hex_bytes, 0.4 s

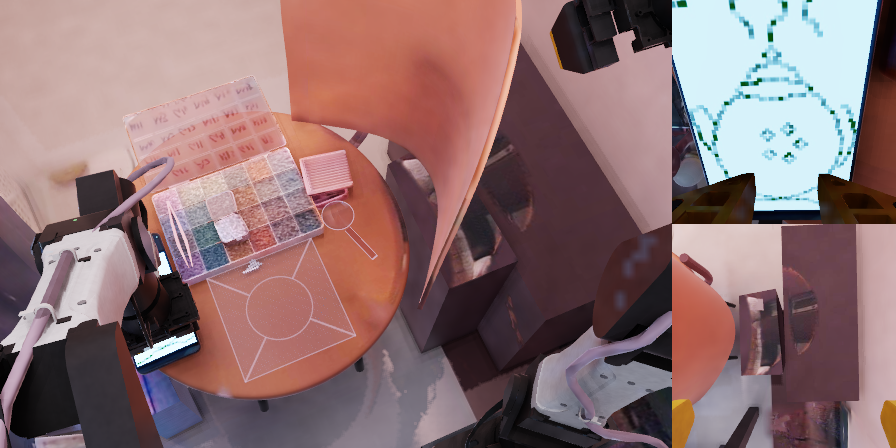R 260 484 433, -18 89 41, 93 3 36, 94. L -201 763 233, 0 100 0, 92 0 39, 31. Camera 785, 0 90 44, 100 0 0

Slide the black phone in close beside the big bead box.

8008008008008008000008017ED7937FF81C7DC694
